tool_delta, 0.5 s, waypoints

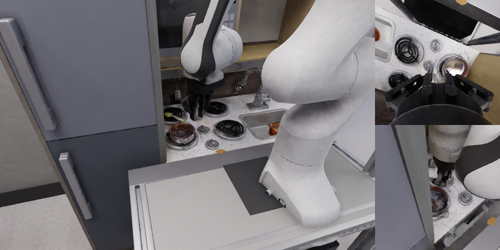R 35 418 677, 2 100 5, -79 5 -61, 28. Camera 588, 0 57 82, 100 0 0

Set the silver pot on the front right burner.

R491518517496503501501
